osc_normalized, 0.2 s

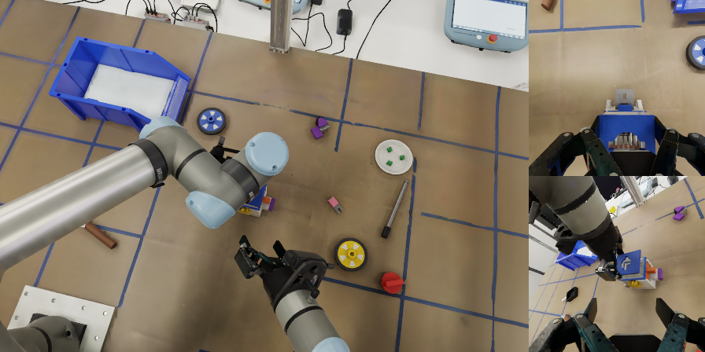R 347 -91 214, 62 52 -59, 14 -81 -57, 86. L 478 0 122, 2 26 -96, 100 -4 0, 75. Camera 256 -122 972, 30 7 -95, 22 -98 0

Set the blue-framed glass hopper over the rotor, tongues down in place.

[0.000, 0.000, 0.000, 0.000, 0.000, 0.000, -0.97, 0.000, 0.000, -0.011, 0.000, 0.000, 0.000, -0.11]
